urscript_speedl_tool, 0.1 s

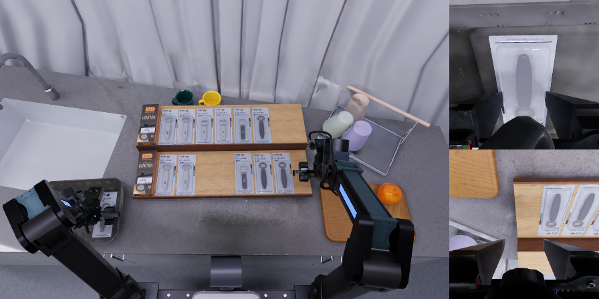R 282 860 375, 0 91 42, -100 0 0, 58. L -449 1014 271, -1 96 26, -100 0 -2, 52. Camera 1035, -1 88 47, 100 1 0

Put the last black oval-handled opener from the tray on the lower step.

speedl(in_tool([0.000, 0.000, 0.000, 0.00, 0.00, 0.00]), a=5) # right
rq_move(83) # right
speedl(in_tool([-0.022, 0.004, -0.073, -0.02, -0.02, 0.00]), a=5) # left
rq_move(221) # left
